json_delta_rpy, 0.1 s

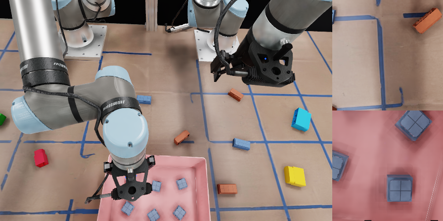R 685 -50 108, 1 -7 -100, 16 -98 7, 50. L 487 230 315, -15 -6 -99, -4 -100 6, 88. Camera 812 19 714, -49 6 -87, 2 100 6

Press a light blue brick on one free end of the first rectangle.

{}
